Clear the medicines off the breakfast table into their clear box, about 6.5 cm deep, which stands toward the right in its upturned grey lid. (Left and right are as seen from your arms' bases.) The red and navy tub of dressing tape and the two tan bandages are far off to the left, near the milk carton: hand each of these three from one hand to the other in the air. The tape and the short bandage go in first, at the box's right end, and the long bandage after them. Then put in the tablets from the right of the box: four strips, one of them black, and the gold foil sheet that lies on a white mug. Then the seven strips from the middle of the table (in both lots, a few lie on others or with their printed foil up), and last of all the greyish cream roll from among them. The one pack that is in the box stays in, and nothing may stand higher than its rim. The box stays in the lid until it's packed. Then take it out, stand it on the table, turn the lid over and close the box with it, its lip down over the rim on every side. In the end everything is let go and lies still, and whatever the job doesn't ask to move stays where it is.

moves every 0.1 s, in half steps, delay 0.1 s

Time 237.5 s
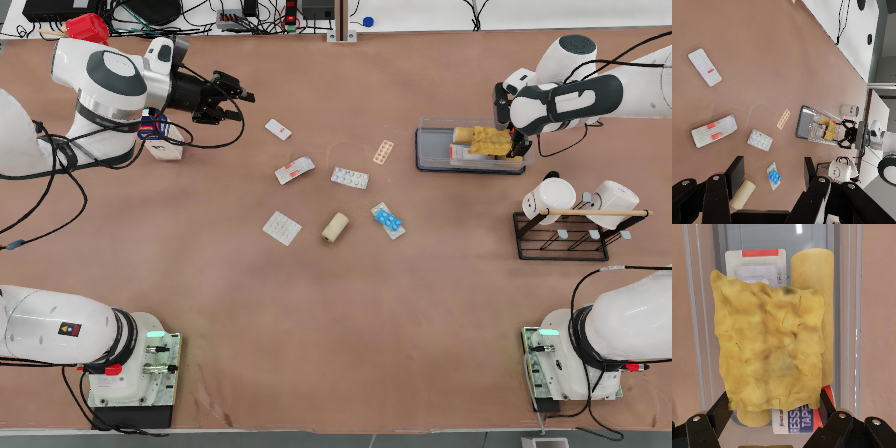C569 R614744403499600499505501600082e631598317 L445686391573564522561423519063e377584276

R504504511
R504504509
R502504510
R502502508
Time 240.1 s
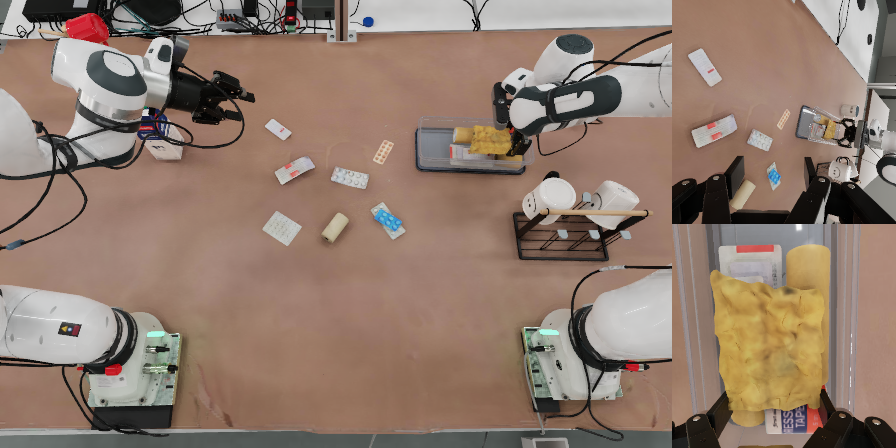C569 R615745404501600500504500600082e631599319 L445686391573564522561423519063e377584276

R500498498500500500507
hold
hold
hold
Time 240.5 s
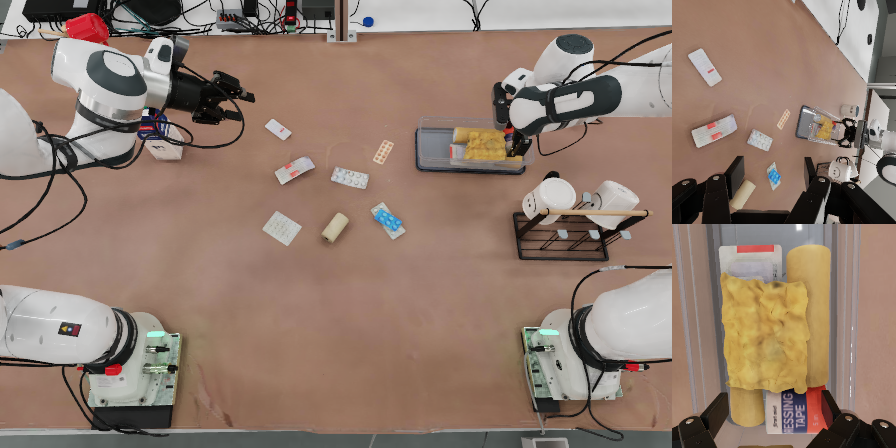C569 R615745404501600500504500600088e631599319 L445686391573564522561423519063e377584276

hold
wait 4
R485462499500494500500
R469426500500486500500
R435410503500472502500
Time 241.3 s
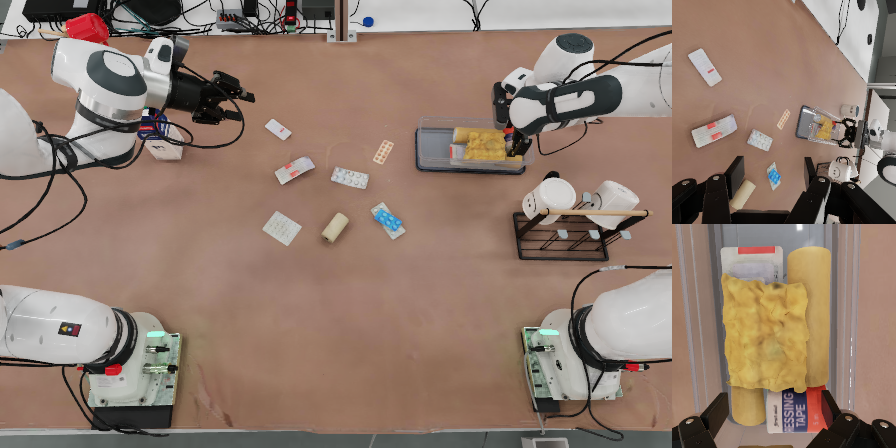C569 R615744404501600499504500600088e631598318 L445686391573564522561423519063e377584276

R407404507500458502500
R396430509500454502500
R394458510500456502500
R404484511500460502500
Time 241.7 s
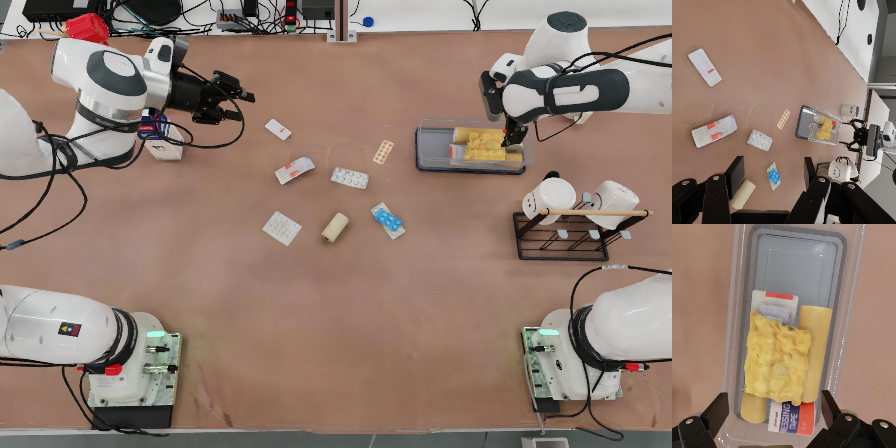C569 R602729404501600500486500599088e629594311 L445686391573564522561423519063e377584276

R407500515498462500500
R406506517498462500500
R402510522498462502500
R397516525498462502500
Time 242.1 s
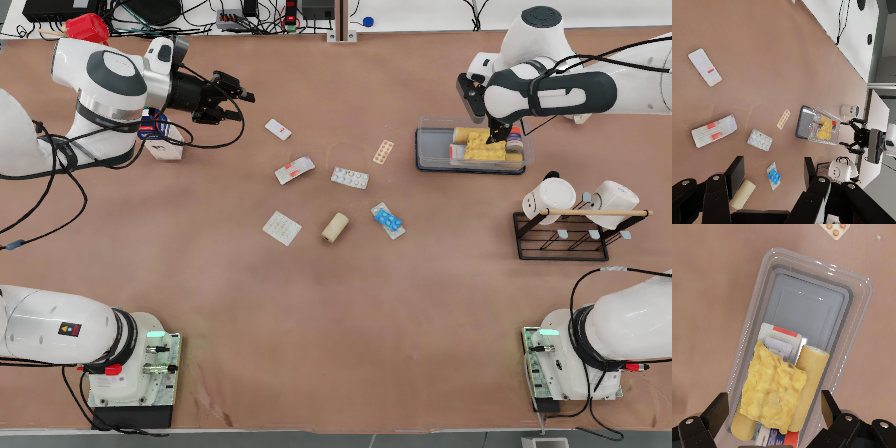C569 R588726403501600501469500595088e626594310 L445686391573564522561423519063e377584276

R393518526496460503500
R395520526496462503500
R391520524496462503500
R391520524498460502500
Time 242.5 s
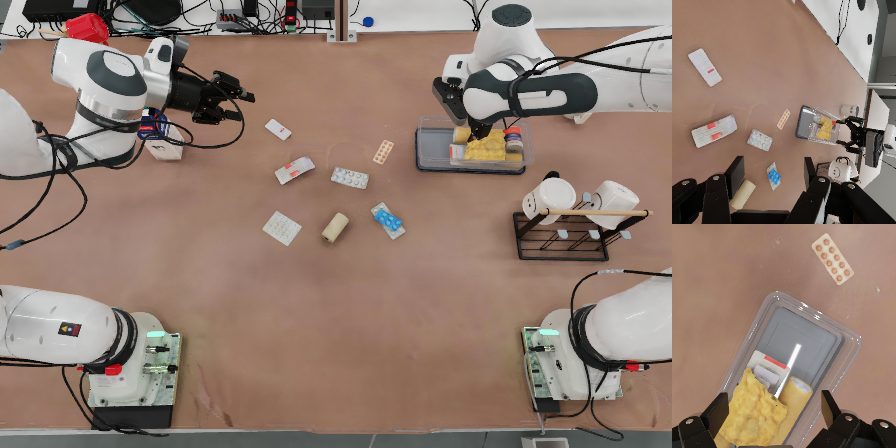C569 R575725403501600501452500588088e623596313 L445686391573564522561423519063e377584276

R391522524498462500500
R390524523496460501500
R388528523496460503500
R393530524496462503500
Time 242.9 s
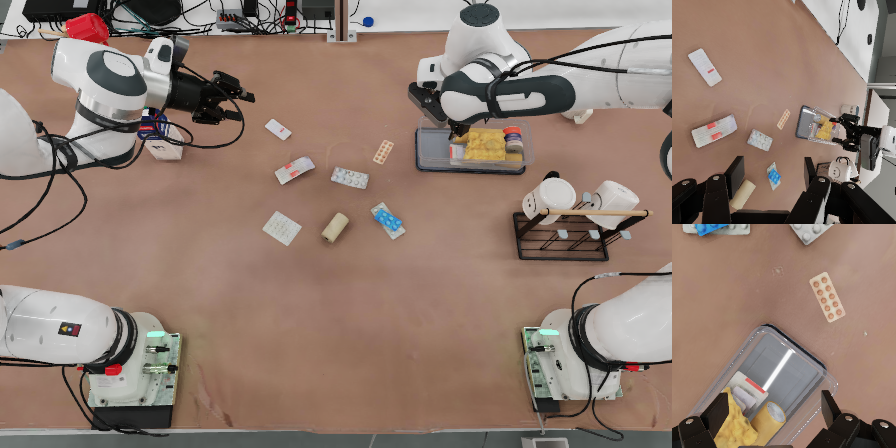C569 R560725404501600501437500578088e619600317 L445686391573564522561423519063e377584276

R393540524496462503500
R396546521496462503500
R400550521496462503500
R424544518496472501500
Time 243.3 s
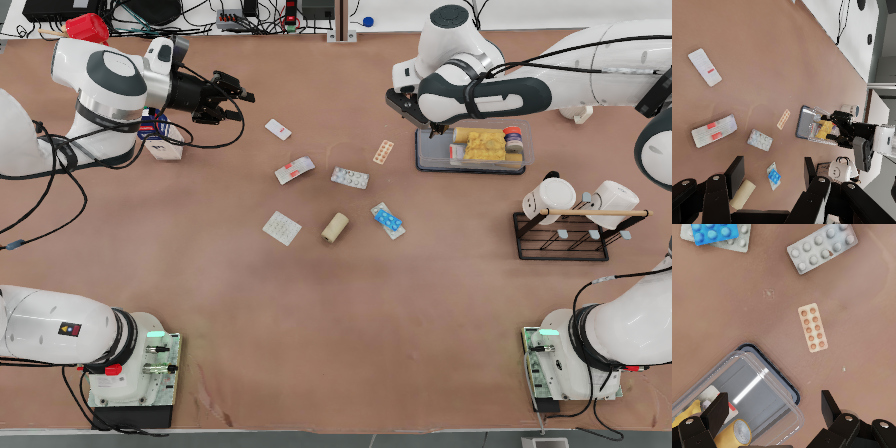C569 R547727405501600501424500566088e614605322 L445686391573564522561423519063e377584276

R434546518496476501500
R444544516496478501500
R446544515496478503500
R449542512498480502500
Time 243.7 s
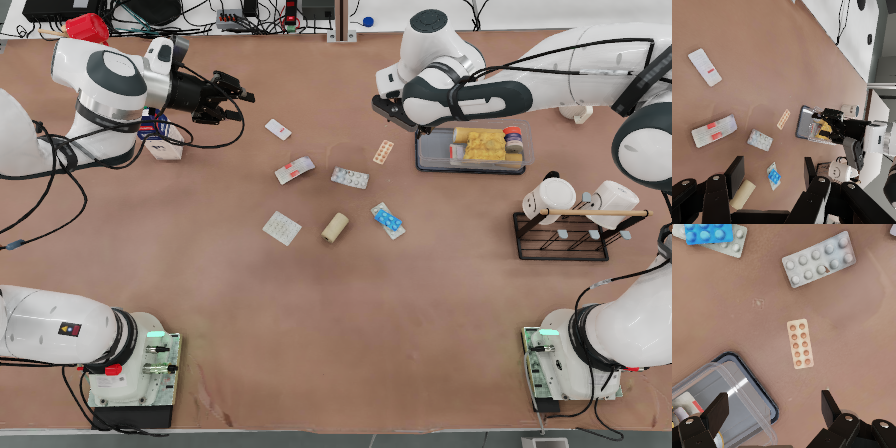C569 R540731406501600501419500558088e611609326 L445686391573564522561423519063e377584276

R455540511498484500500
R459538510498486500500
R461536508496486501500
R463534508496486501500
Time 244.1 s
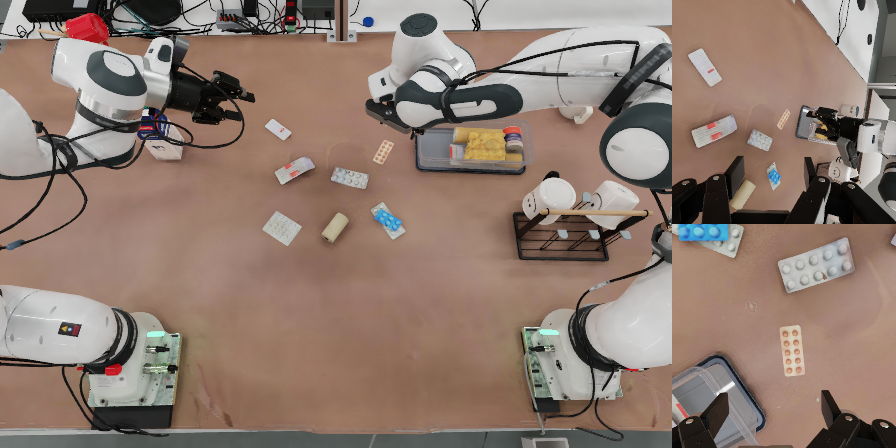C569 R535733407501600501415500552088e609612328 L445686391573564522561423519063e377584276

R465534509496486503500
R467534509498488502500
R471532506498490500500
R475530505498492500500
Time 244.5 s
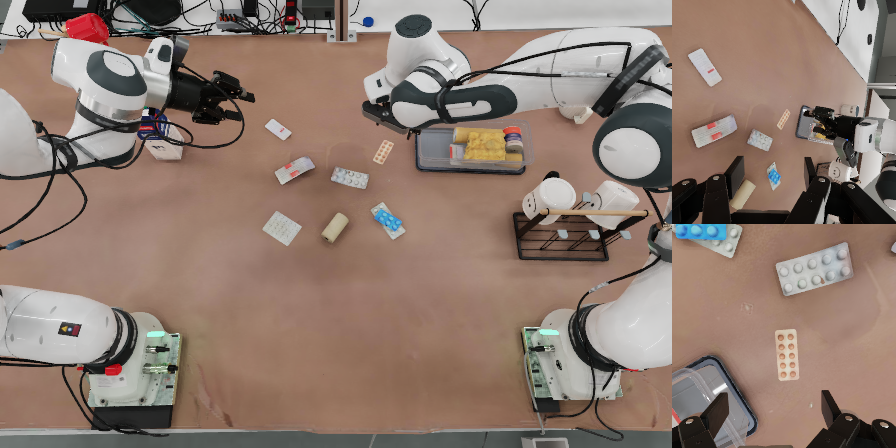C569 R533735407501600501413500549088e608614329 L445686391573564522561423519063e377584276

R476526505498494500500
R479526506498494500500
R483524506498494500500
R483526506496494501500
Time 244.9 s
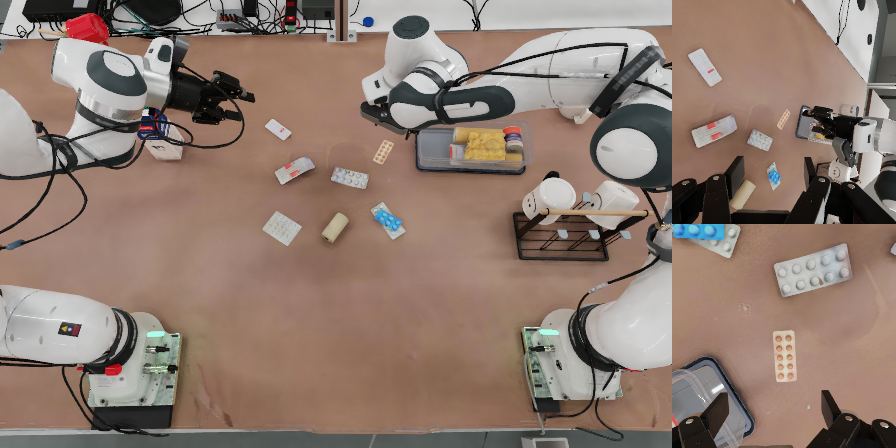C569 R532735407501600501412500548088e607615330 L445686391573564522561423519063e377584276

R485524505
R489518504
R493510506
hold
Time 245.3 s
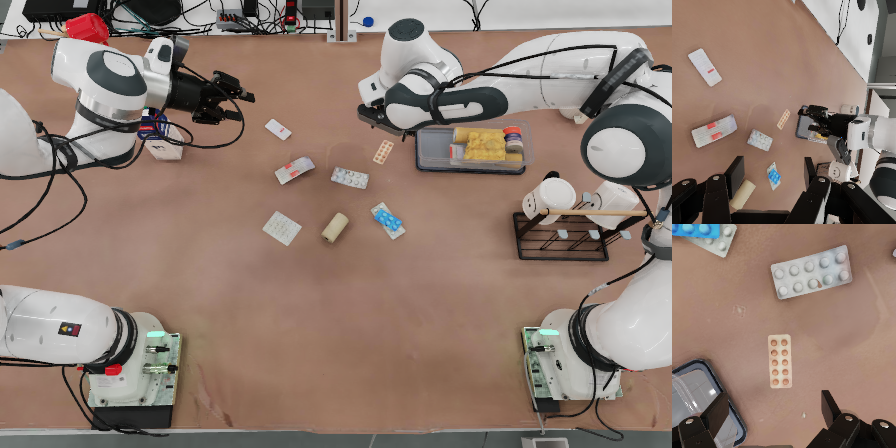C569 R530738408500600499411501546088e606618331 L445686391573564522561423519063e377584276

R502494502
R504492497
R505494495
R505496495
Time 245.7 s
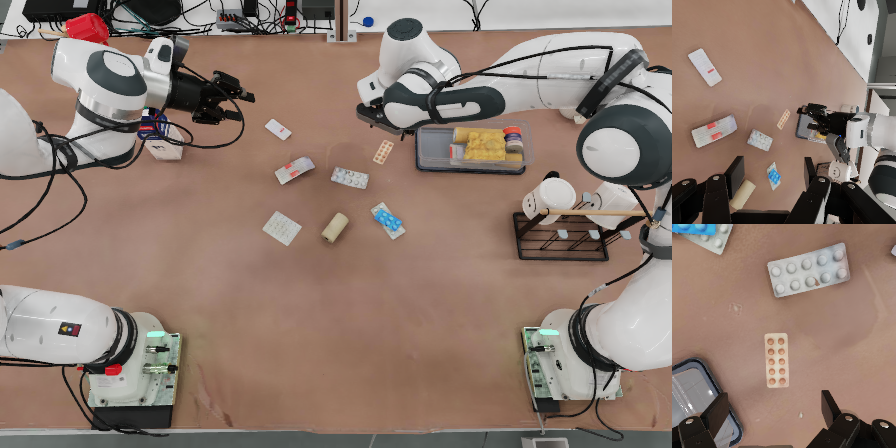C569 R530739409500600499411501546088e606619332 L445686391573564522561423519063e377584276

R505496495
R505496495
R505496493
R503496493
R503496493
R503498493
R503500493
R503500493
